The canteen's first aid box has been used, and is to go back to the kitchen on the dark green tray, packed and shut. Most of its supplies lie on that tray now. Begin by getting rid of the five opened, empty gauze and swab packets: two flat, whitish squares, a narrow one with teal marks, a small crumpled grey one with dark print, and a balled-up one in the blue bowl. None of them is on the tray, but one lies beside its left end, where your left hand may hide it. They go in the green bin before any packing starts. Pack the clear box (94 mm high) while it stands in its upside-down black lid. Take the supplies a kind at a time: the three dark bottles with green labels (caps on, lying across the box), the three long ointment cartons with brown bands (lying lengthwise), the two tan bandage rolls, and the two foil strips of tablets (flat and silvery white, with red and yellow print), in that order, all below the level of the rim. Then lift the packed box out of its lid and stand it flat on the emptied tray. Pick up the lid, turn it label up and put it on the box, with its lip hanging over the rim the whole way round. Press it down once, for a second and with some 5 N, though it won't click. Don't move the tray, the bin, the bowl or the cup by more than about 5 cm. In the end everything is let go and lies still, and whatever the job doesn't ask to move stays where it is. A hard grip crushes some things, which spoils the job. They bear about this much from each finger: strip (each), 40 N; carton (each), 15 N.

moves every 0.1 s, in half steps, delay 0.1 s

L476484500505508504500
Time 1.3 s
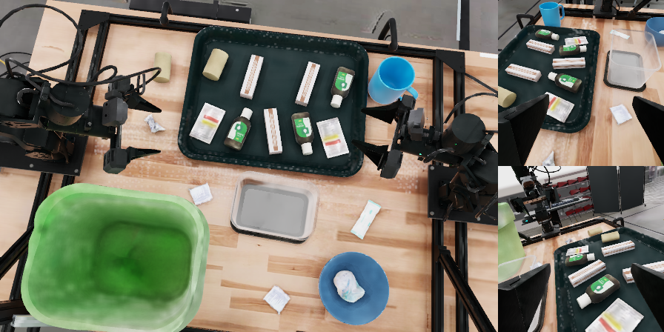C576 R557697319408515535538522590080 L457689313584554502502500400080

L452468501508516509500
L435454502512522513492
L426450503514522515492
L422444501514524515491
L421448503513524516495
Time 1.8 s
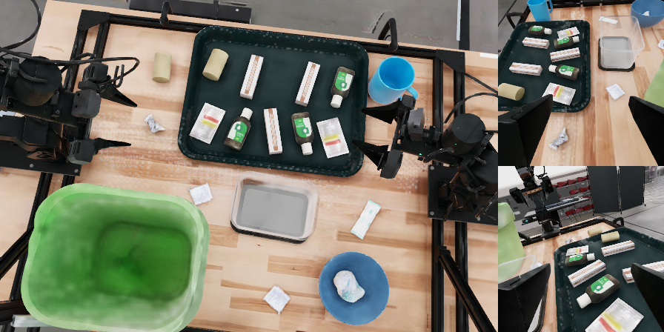C576 R557697319408515535538522590080 L443680313578563495488507401072

L453468502506516508500
L486490498503506503500
hold
hold
L503500500500502500500
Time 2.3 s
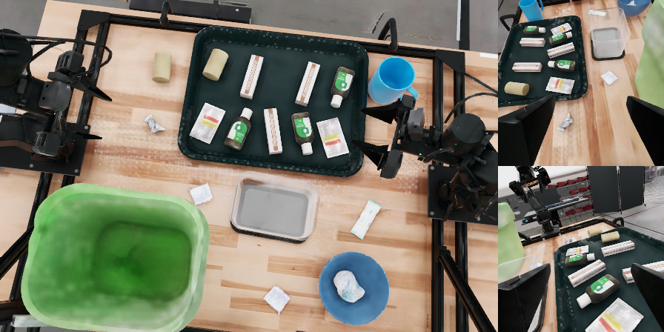C576 R557697319408515535538522590080 L435674313574566491479511403068

L514502496502508501500
L531508495503514505500
L548516491503522508500
L559524487505528510500
L568532482505532510500
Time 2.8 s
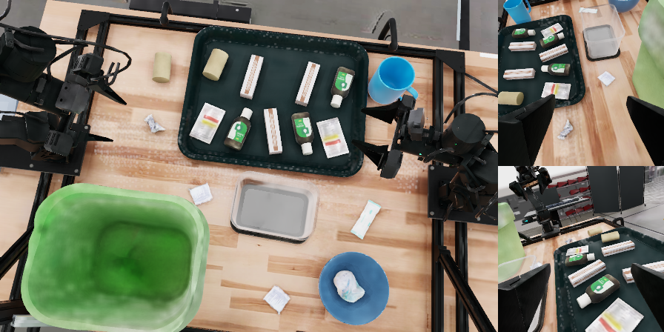C576 R557697319408515535538522590080 L442676312570569484467511406068

L573544476505538512500
L577556472505540512500
L577568466505542512500
L571578461504544511500
L564588457502544510500
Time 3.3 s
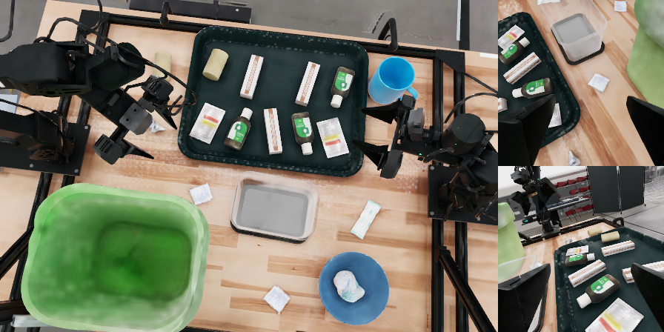C576 R557697319408515535538522590080 L460691306552578465437508423068

L553594454502544510500
L543598450501542508500
L531596452499538507500
L521590457498534506500
L511582459498530506500
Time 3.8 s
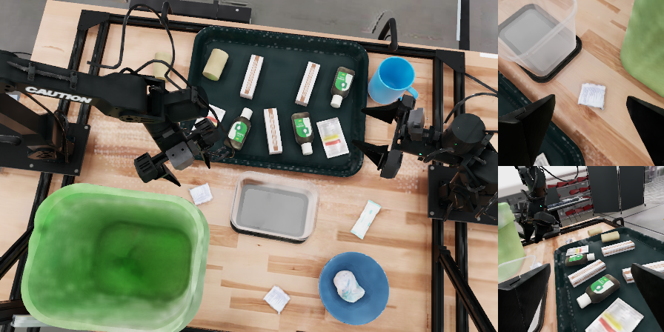C576 R557697319408515535538522590080 L471714295531581450414502450068

L505568467499526504500
L502552476500518503500
L500530487499510502500
L500512494
hold
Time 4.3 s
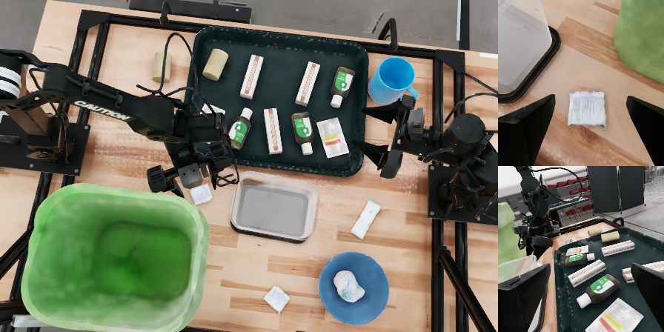C576 R557697319408515535538522590080 L472727289520581444407499464068

hold
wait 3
L502510501500502500500
L505516504
L505520504501504498500
L503520503
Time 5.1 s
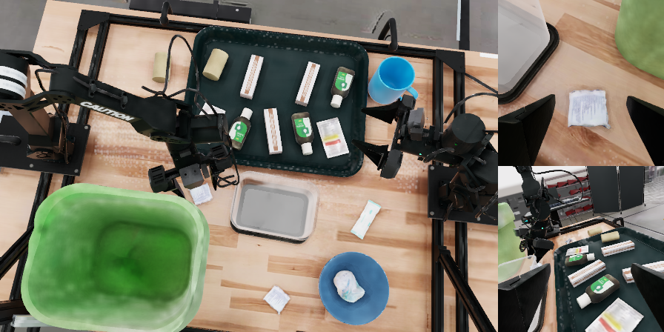C576 R557697319408515535538522590080 L472729289519581444406499466068

L502520501
L502520501
L498522499
L498522499
L497514500499502502495
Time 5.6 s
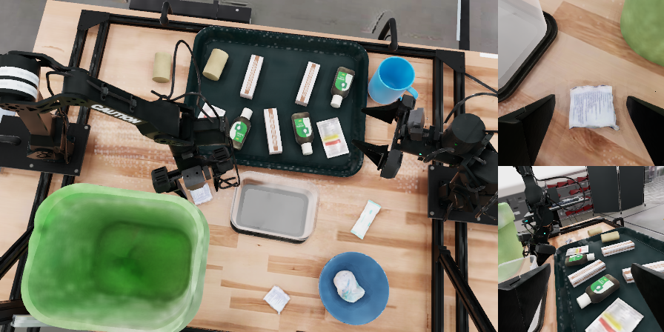C576 R557697319408515535538522590080 L473734289519581444406499467068

L500508500500500500495
L500506500500500500492
L500506500500500500494
L499506502500500500460
L500502500500500500460
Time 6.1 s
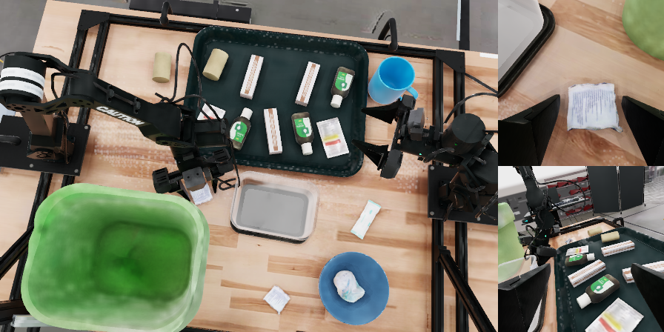C576 R557697319408515535538522590080 L473736289519581444406499467053

L500502500500500500460
L500500500500500500460
L499502502502500501460
L499502502500500500460
L499462504
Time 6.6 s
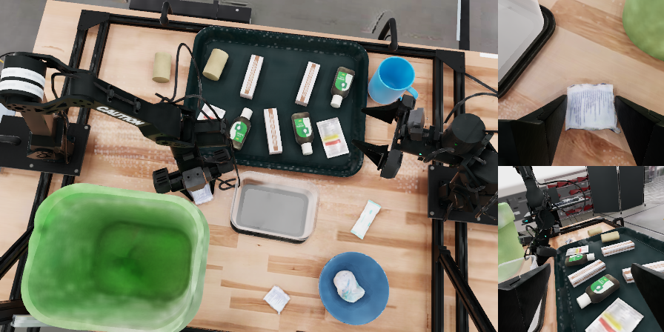C576 R557697319408515535538522590080 L473736289519580444406499467045

L498426509501500498490
L504396520507502492490
L507392532510504488490
L510388540513506485490
L507390541512506486490
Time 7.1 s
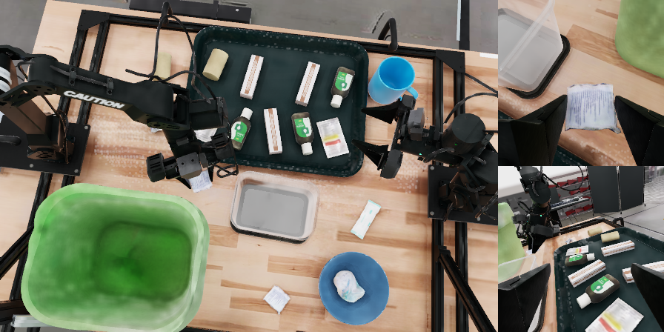C576 R557697319408515535538522590080 L474717294522582447405506469045

L507390541510504485490
L507390541510504485490
L504386532512506484490
L502386525513506485490
L488394490513506482490
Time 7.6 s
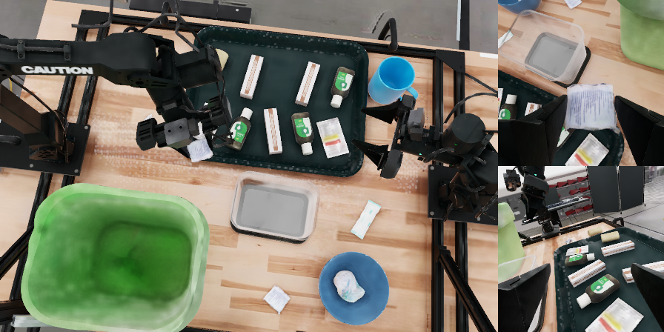C576 R557697319408515535538522590080 L476689304530584454405521475045

L474402459513506482490
L464416432513506482490
L459426419512504484490
L458432414512504484490
L458432414510504485490
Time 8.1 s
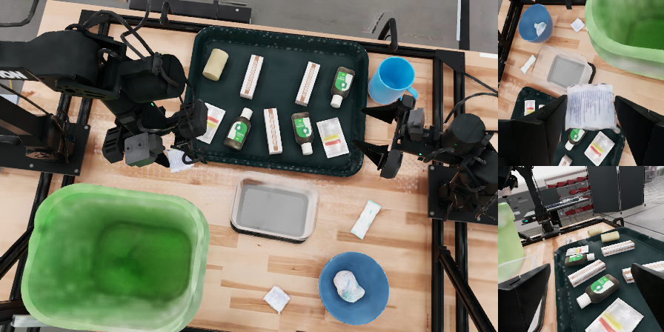C576 R557697319408515535538522590080 L469668291541583462409537483045

L457432415510504485490
L457432415510504485490
L457432415510504482490
L457434415512504484490
L458432417512504484490
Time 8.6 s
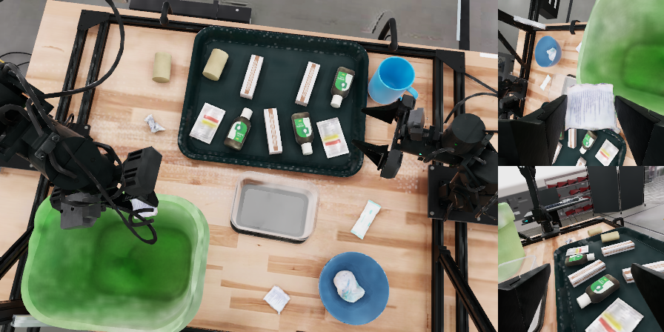C576 R557697319408515535538522590080 L458651268551580469414551492045

L457432418510506485490
L474458454505502491490
L489484485
hold
hold
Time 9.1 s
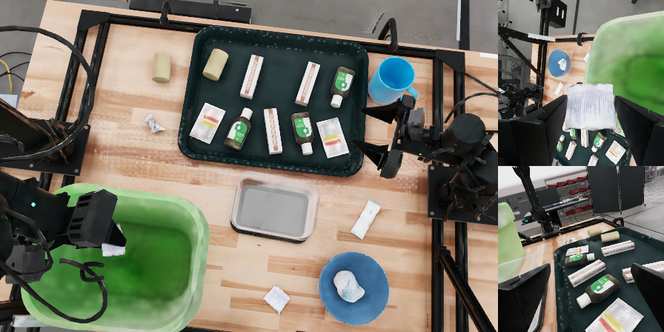C576 R557697319408515535538522590080 L452642256557578473419559498045

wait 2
L503506497
L509524489503502503490
L514550478508502507490
L521578470511500509490
L523604464511500512490
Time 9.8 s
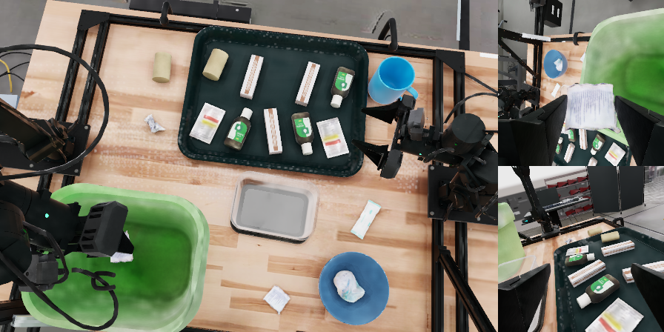C576 R557697319408515535538522590080 L454648253554580475417556500045

L523624467512500513490
L516640472514502515490
L510654482515500516490
L500660494515500516490
L491658508515500516490
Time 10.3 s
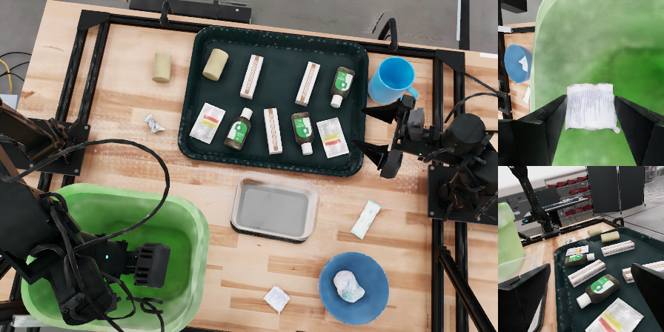C576 R557697319408515535538522590080 L458682247544588485411545506045

L480654520513500516490
L475640529511500515490
L471620533512500513490
L473596532509500511490
L476572527508498507490
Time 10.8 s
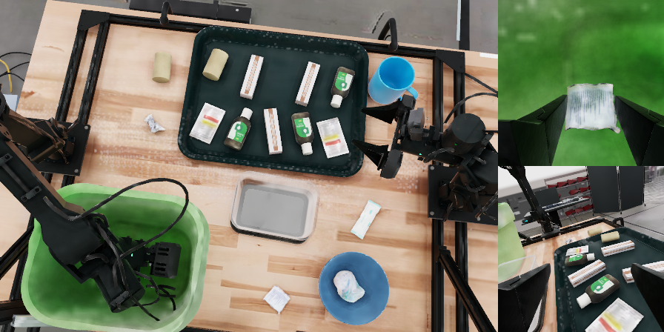C576 R557697319408515535538522590080 L452716254533594495406533511045

L484542518505498504490
L493518508
hold
hold
hold
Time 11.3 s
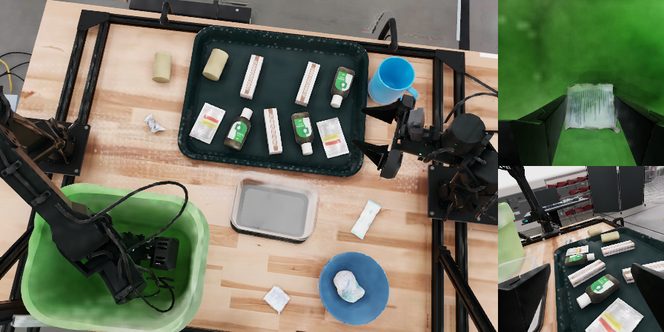C576 R557697319408515535538522590080 L450723257530595498405530511045

hold
L500500500500500500518
L500500500500500500518
L500500500500500500516
hold
hold
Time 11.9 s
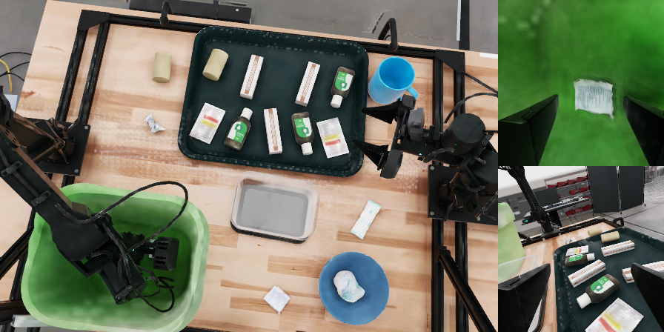C576 R557697319408515535538522590080 L450723257530595498405530511062

hold
hold
L497466500
L496430499
L496404499495500496500
L492400501494500495500
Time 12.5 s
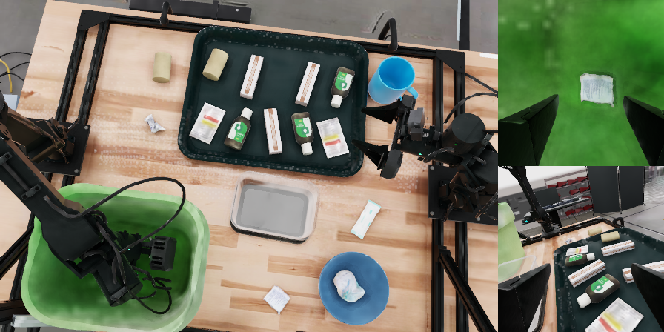C576 R557697319408515535538522590080 L449715257530595498405531511062

L493396496492500493500
L493394496494500495500
L491394498494500495500
L491394498494500495500
L493396496494500495500
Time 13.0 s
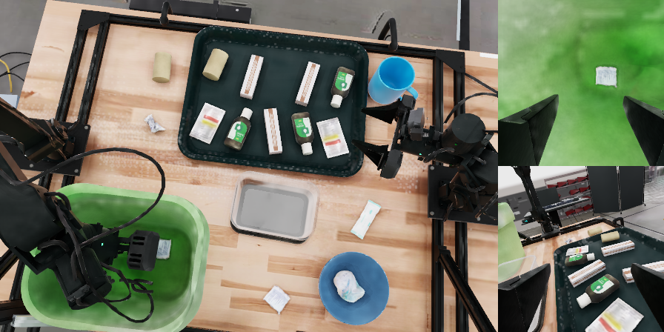C576 R557697319408515535538522590080 L448689256535593492407536509062

L493396496494500495500
L491396498494500495494
L491394498494500495494
L496438499
L499480502
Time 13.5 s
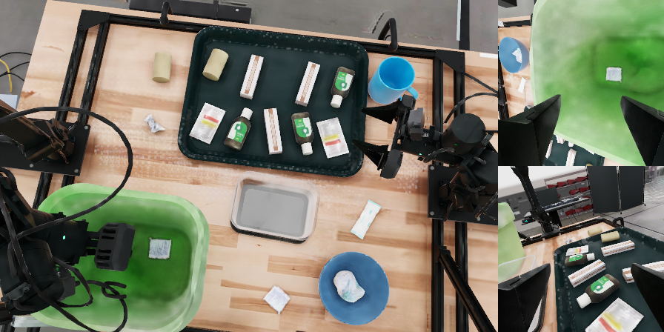C576 R557697319408515535538522590080 L446663255539591487409540508057

hold
hold
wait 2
L509502511501496498500
L531502537501486498500
L554506573504474498500
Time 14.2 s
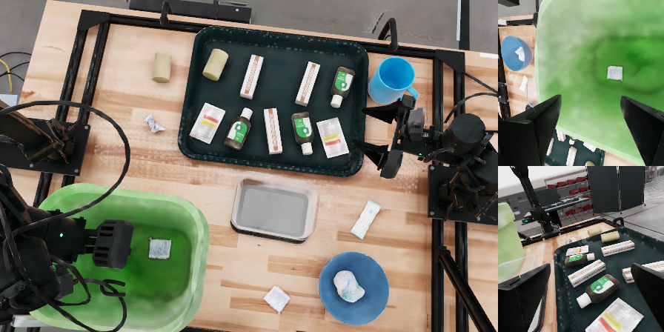C576 R557697319408515535538522590080 L447662256540591488409541505057

L566508604507464498500
L565508627508458497500
L555508635508458499500
L540508628508460499500
L526508604507468501500
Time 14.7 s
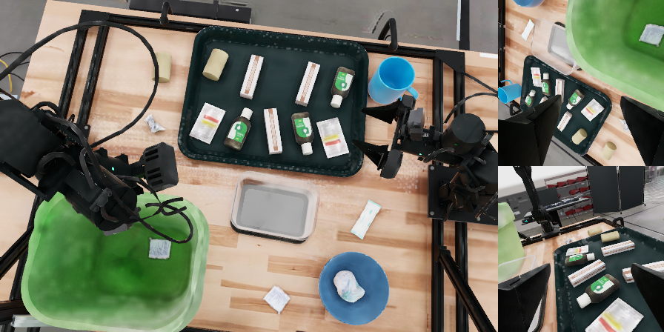C576 R557697319408515535538522590080 L462664284542590508412542478057

L512504566503480500500
L503502527501492498500
hold
hold
hold
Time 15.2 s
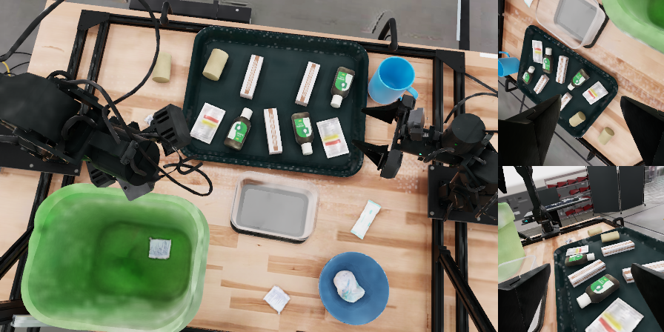C576 R557697319408515535538522590080 L465665295541590515415544469057

hold
L502508504500498503500
L507534519503494508500
L513570540507488517500
L513604561509482523500
L504626580509476529500
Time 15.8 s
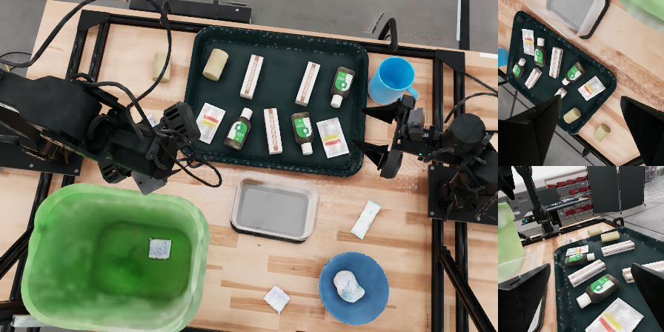C576 R557697319408515535538522590080 L466674301533592520415538465056

L486642593508472533500
L463650601505470536500
L439648598503470537500
L421638588500472534500
L410622573497474531500
